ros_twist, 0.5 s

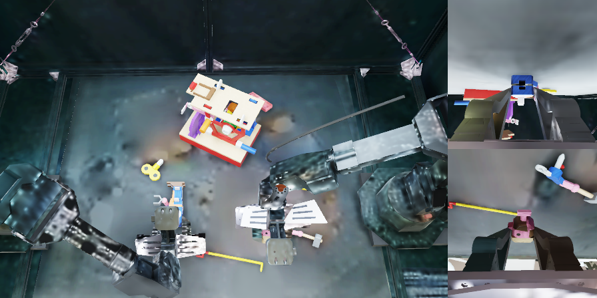R -93 -128 92, -31 1 -95, 0 -100 -1, 28. L -29 85 28, 84 0 -54, -1 100 -1, 30. Camera -313 -21 961, 45 -1 -89, -1 -100 1

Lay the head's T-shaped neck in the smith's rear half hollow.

right_twist: {linear: {x: 0.000, y: 0.000, z: 0.000}, angular: {x: 0.00, y: 0.00, z: 0.00}}
right_gripper: {position: 0.000}
left_twist: {linear: {x: -0.001, y: -0.002, z: 0.002}, angular: {x: 0.00, y: 0.00, z: 0.00}}
left_gripper: {position: 0.045}
